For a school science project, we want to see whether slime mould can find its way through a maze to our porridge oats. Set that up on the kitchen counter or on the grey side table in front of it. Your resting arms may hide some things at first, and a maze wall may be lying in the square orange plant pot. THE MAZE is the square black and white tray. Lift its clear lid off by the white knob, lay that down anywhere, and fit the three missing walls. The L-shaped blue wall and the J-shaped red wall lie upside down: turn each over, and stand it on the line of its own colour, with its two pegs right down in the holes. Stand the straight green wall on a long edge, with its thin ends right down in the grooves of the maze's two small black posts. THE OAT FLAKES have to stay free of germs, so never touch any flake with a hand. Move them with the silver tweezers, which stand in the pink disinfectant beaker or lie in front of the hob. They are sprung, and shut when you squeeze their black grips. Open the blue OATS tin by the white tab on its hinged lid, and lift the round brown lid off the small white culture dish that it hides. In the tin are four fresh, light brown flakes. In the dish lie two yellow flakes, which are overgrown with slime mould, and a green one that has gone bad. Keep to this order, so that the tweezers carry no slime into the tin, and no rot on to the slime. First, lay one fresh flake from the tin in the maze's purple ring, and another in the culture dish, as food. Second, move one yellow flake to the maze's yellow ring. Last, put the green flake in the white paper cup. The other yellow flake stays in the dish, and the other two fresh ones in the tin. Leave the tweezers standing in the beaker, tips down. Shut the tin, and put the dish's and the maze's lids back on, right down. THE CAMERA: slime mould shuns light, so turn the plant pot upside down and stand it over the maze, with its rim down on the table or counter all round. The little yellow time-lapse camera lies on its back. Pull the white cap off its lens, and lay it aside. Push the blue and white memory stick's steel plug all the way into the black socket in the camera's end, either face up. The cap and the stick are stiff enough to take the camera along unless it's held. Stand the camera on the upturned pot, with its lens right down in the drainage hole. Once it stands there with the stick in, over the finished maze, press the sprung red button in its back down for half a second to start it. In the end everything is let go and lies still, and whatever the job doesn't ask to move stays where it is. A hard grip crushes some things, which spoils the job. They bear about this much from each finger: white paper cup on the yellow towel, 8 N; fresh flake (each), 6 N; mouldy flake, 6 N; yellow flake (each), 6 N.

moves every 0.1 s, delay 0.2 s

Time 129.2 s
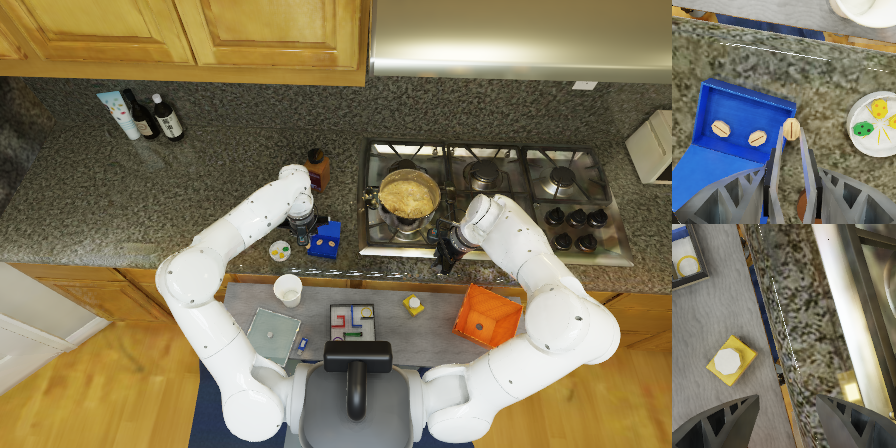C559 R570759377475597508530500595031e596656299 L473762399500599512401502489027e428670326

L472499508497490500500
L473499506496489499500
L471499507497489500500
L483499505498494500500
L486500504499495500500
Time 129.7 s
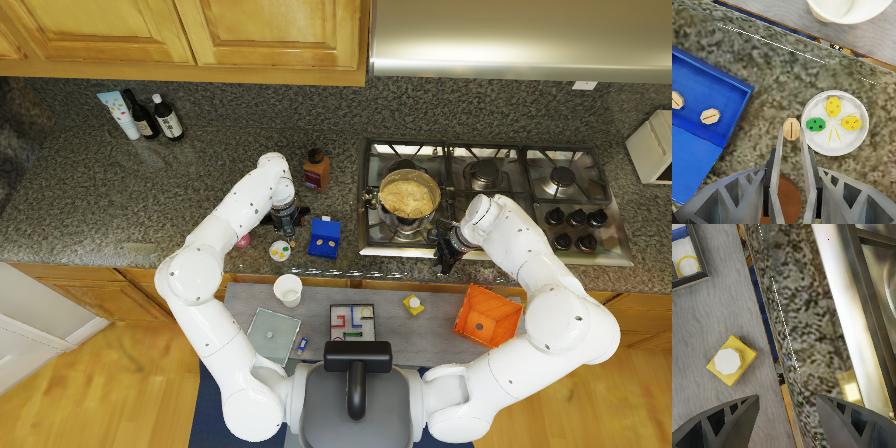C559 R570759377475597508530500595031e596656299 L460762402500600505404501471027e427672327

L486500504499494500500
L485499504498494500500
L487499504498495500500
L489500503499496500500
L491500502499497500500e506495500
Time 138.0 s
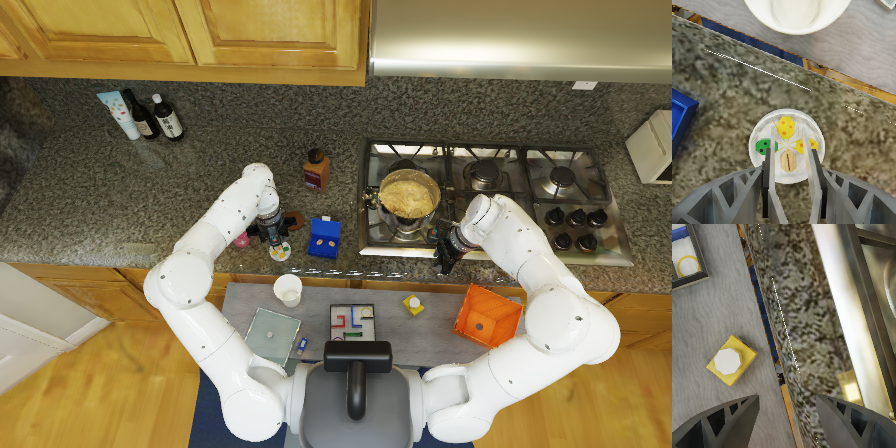C559 R570759377475597508530500595031e596656299 L451770396500600500405500470031e422673325

hold
hold
hold
L500500501501500500491
L500500500501500500491
L501500500500500500493
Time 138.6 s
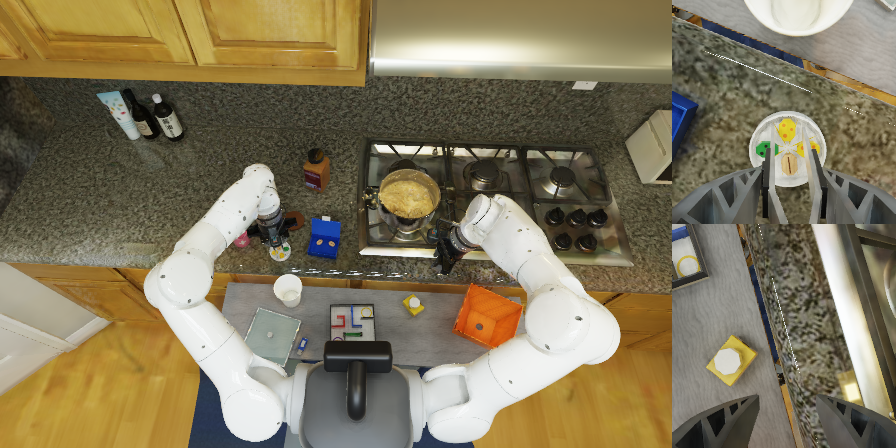C559 R570759377475597508530500595031e596656299 L451771396500600500405500470030e422674325

L501499500500500500495
L500500500500500501495
L499500500500500501495
L499491500500500500505
L499482500
L499476502
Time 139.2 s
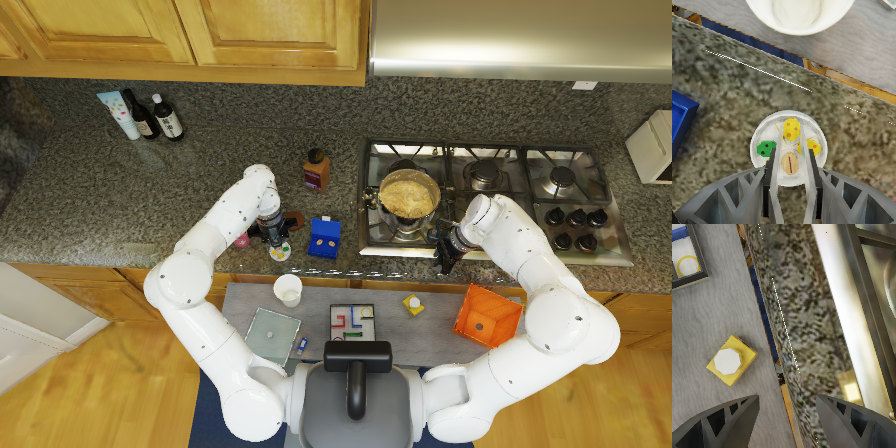C559 R570759377475597508530500595031e596656299 L451770396500600500405500470027e422673324

L500476502
L513485494500495501500
L525493486500489501500
L527498483500489500500
L526499483500490501500
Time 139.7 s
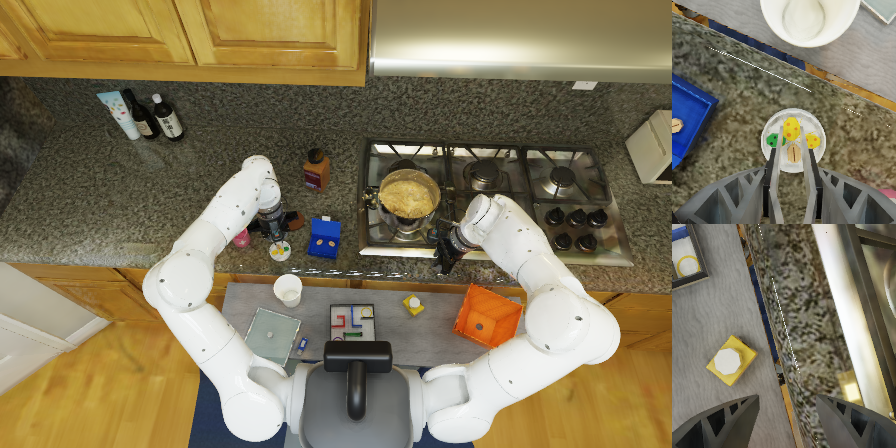C559 R570759377475597508530500595031e596656299 L455762394500600500407500464027e424669322

L529500481500489501500
L530501481500490500500
L530502482500490500500e516486495
L531504482500490500500e519486496
L528505482500490501500
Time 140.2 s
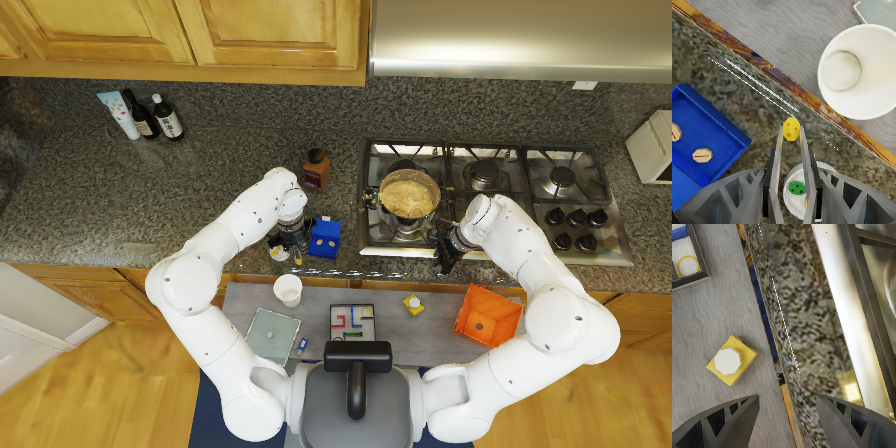C559 R570759377475597508530500595031e596656299 L469762385501600500416500446027e429664320

L527506482500490501500
L530506481500491501500
L530506482500491500500
L530508482500491500500
L530509482500491500500
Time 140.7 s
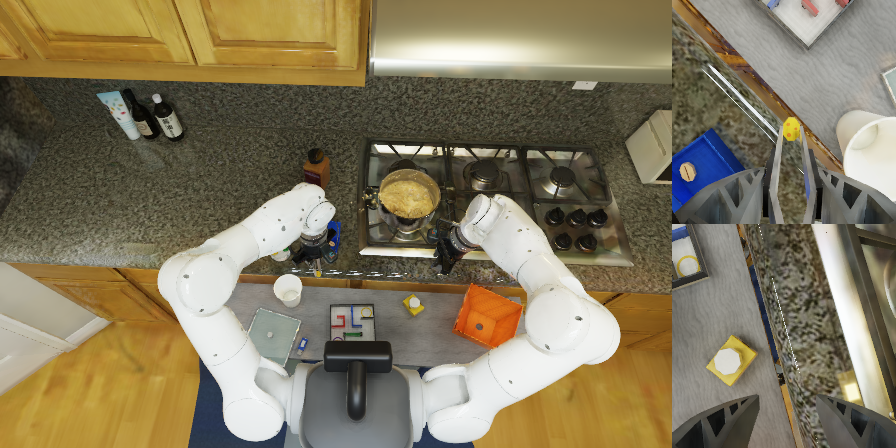C559 R570759377475597508530500595031e596656299 L486765375500600500429500429027e439659319

L529509482500491501500
L529510482500491501500
L530511482500491500500e512503508
L529512482500491500500e510505510
L530513481500490500500
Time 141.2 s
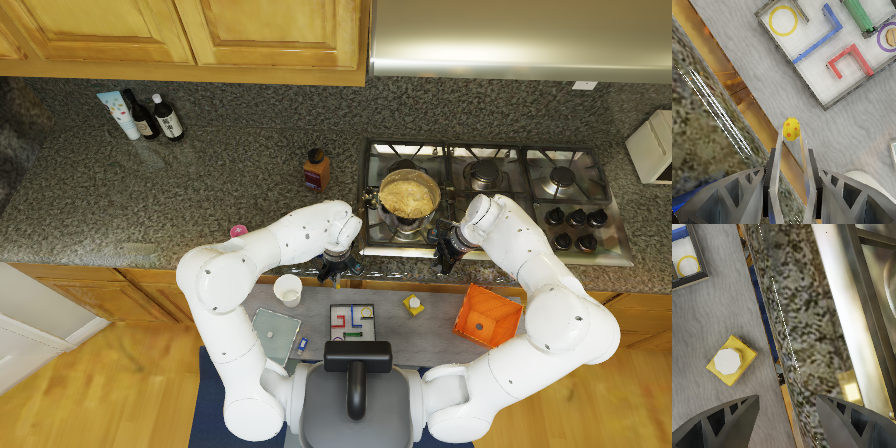C559 R570759377475597508530500595031e596656299 L499769368500600500442500419027e446657321

L529515481500490500500
L525514483500491500500
L515509489500495500500
L513508492500496500500
L513508492500494500500
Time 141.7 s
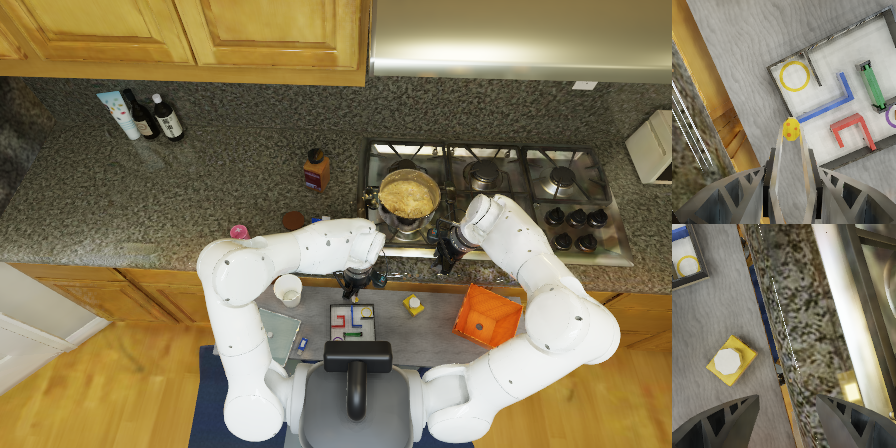C559 R570759377475597508530500595031e596656299 L512775359500600500457500410027e453659325

L513508491499495501500
L511506494500496500500
L509505496
L506505496500498500500
L506505495499497501500
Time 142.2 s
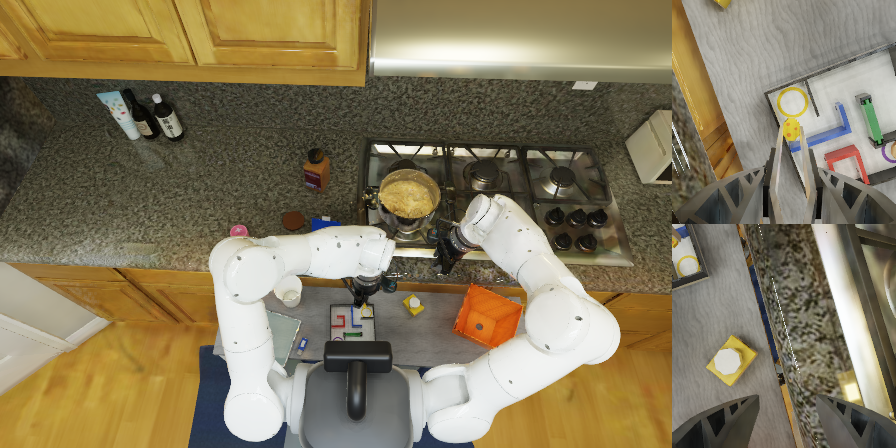C559 R570759377475597508530500595031e596656299 L518778356500600500465501406027e457661327

L506504496
L506503498500498500500
L505503498e510496496
L503502498e509495495
L500500502
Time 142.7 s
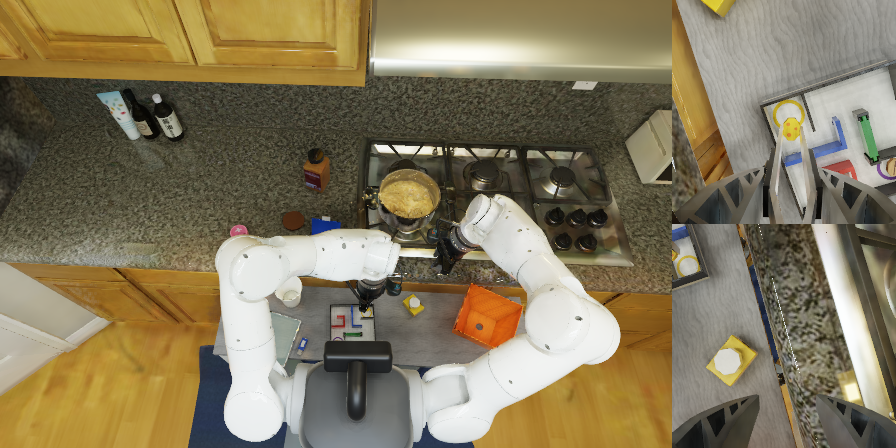C559 R570759377475597508530500595031e596656299 L521780353500600499468499405027e459662328

hold
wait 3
L500507501501499500500
L500513502
L498516499
L499514499
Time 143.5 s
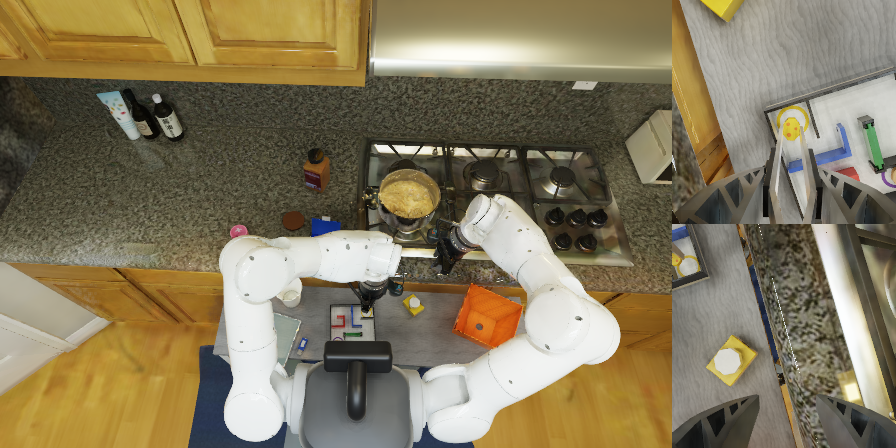C559 R570759377475597508530500595031e596656299 L522782354500600501469501405027e462661327

L499511498e507501501
L499509498e507500499
L498508500
L499505500
L500506498
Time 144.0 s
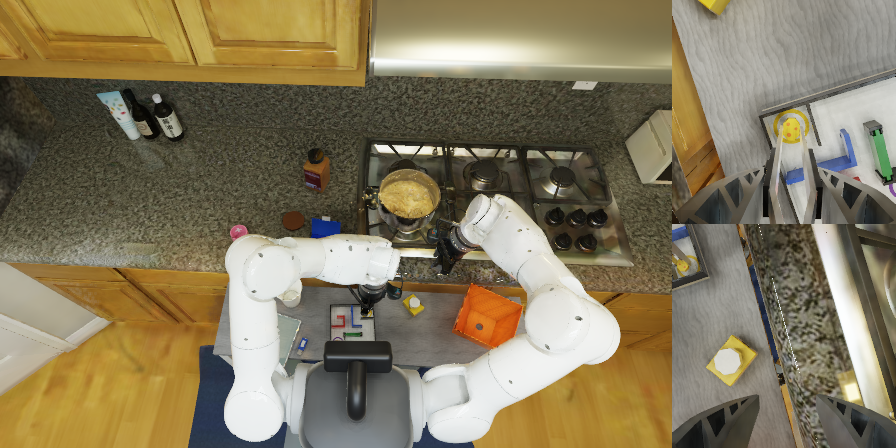C559 R570759377475597508530500595031e596656299 L522787354500600501469501405027e464663329

L500508499
L499507498
L499504498
Le504498498
Le504498498
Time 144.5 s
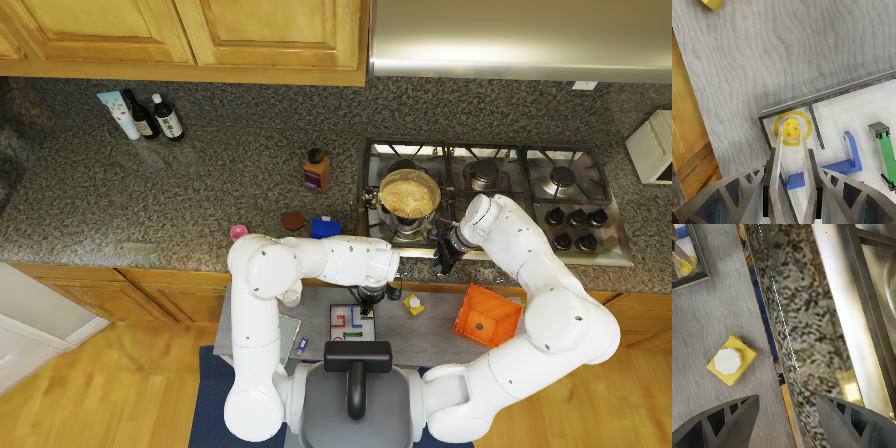C559 R570759377475597508530500595031e596656299 L522790354500600501469501405027e465664330

hold
hold
hold
hold
L500500500500500500514
hold
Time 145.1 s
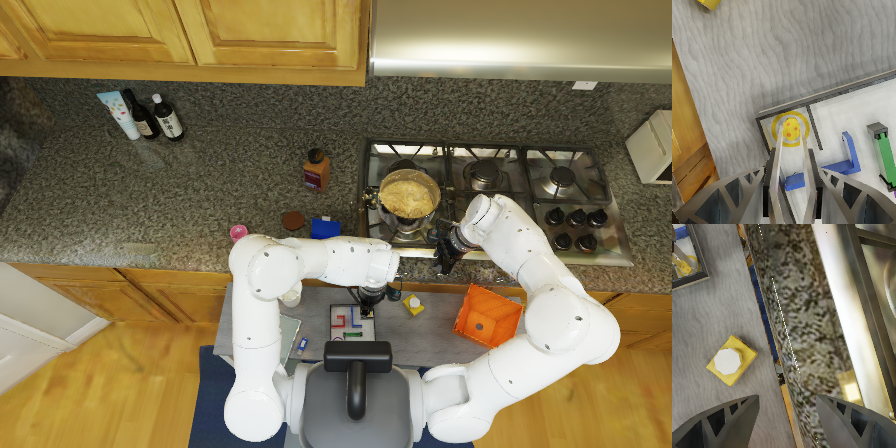C559 R570759377475597508530500595031e596656299 L522790354500600501469500405027e465663329

L500500500500500500496
L500500500500500500490
L500500500500500500494
hold
hold
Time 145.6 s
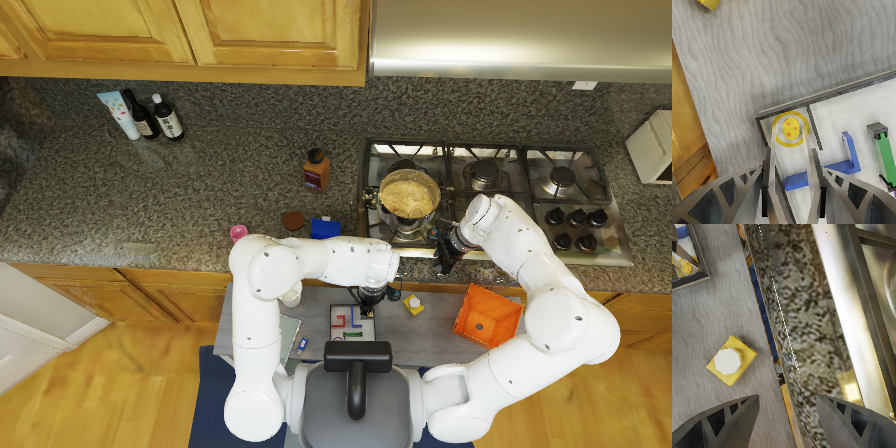C559 R570759377475597508530500595031e596656299 L522790354500600501469500405031e465663329

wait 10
L500490500
L500480500
L501473501
L501473502
L487469512500496499500
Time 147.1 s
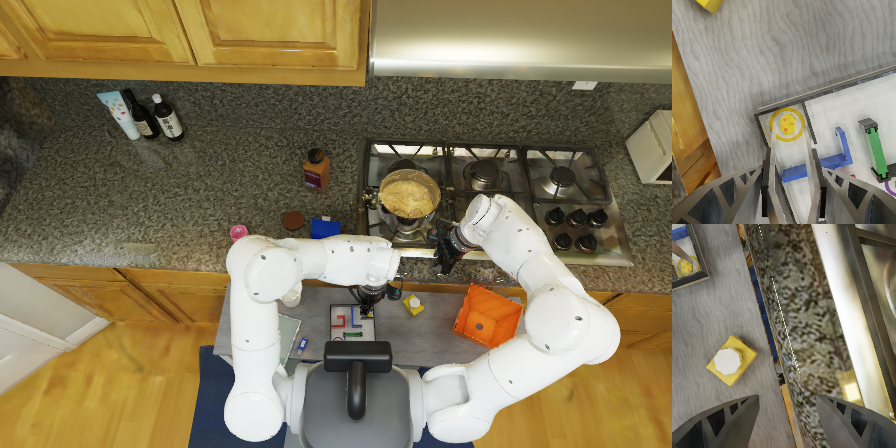C559 R570759377475597508530500595031e596656299 L521785353500600500469500405031e464661327

L473465522500491499500
L465463529501489500500
L464465528501489500500
L467473526501490499500
L470480523500492499500
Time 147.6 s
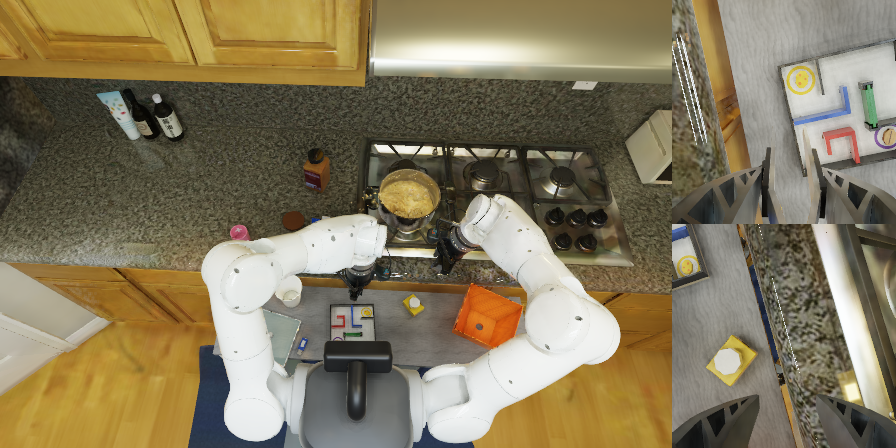C559 R570759377475597508530500595031e596656299 L509768362500600500481499402031e455655320

L472483520500493500500
L484489514501495500500
L483491514500495500500
L476491516500494500500
L470488522501493500500e484504501
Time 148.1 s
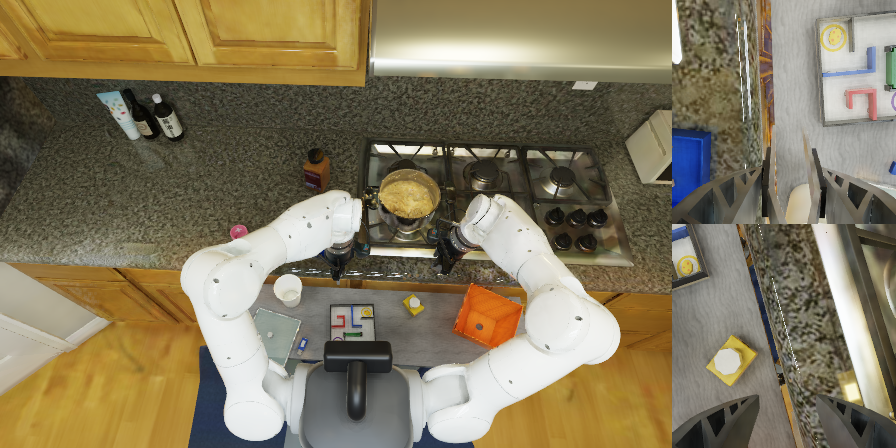C559 R570759377475597508530500595031e596656299 L499761370500600500491500400031e449654317

L482492513500496500500e488504502
L483495513499495499500
L475495516499494499500
L468493523500492500500
L481496513500495500500
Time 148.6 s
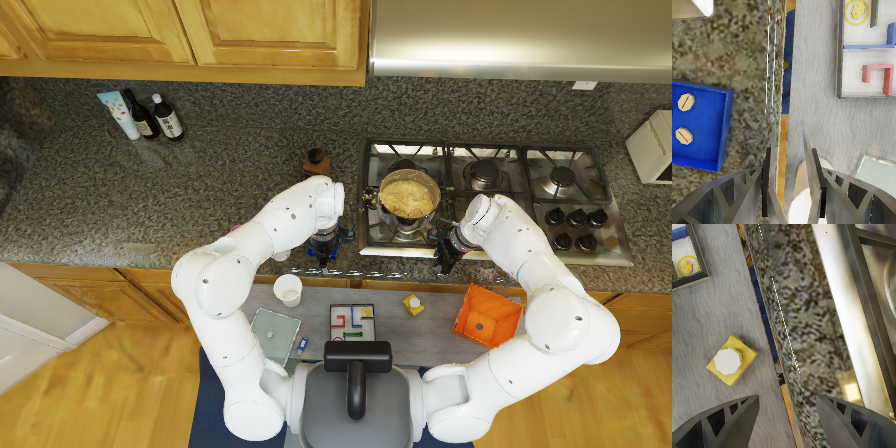C559 R570759377475597508530500595031e596656299 L488757378500600500500500400031e445655318

L482499513500495500500
L475499517500494500500
L468499522500492500500
L480500513500495499500
L481504513500495500500
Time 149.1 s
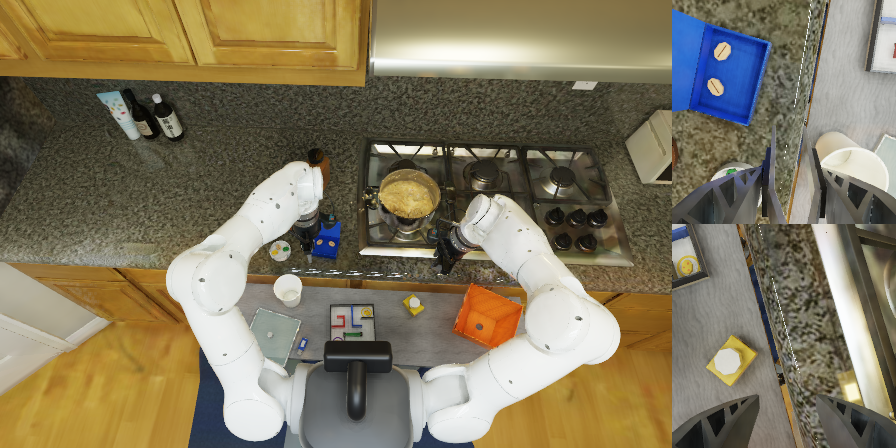C559 R570759377475597508530500595031e596656299 L475755387500600500510500400031e442657319

L475507517500493500500
L471508519500492500500
L480505512500494500500
L485506510499496500500
L486507509499496500500
